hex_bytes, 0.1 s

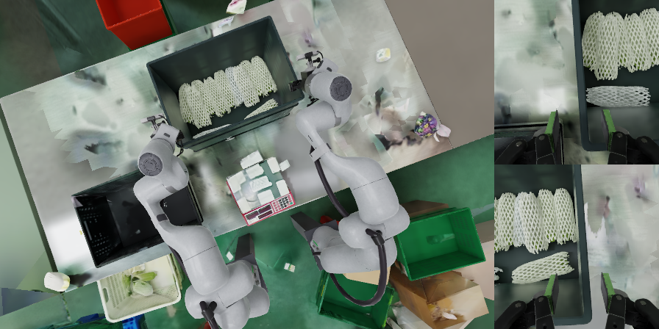R 218 961 414, -16 88 45, 94 0 33, 55. L -334 966 182, -15 89 43, 94 0 33, 55. Camera 1355, -1 100 6, 100 1 0

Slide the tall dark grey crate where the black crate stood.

80580B80080B80C8045F280280B801800800800604
